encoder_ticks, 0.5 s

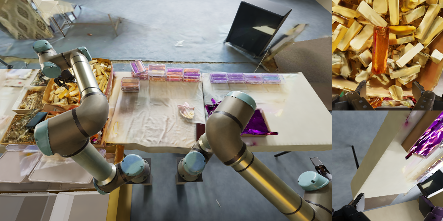R joints -42 -90 105 -101 -39 -65, -56 -745 313, 62 -48 -62, 78 50 39, 87. L joints 118 -72 75 -92 -90 -162, 484 578 290, 0 0 -100, 18 -98 0, 78. Camera -161 1 1050, 51 -3 -86, -3 -100 1
1572,1021,3244,898,1610,1303,87,3391,1223,2897,998,1026,204,78

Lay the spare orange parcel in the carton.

done
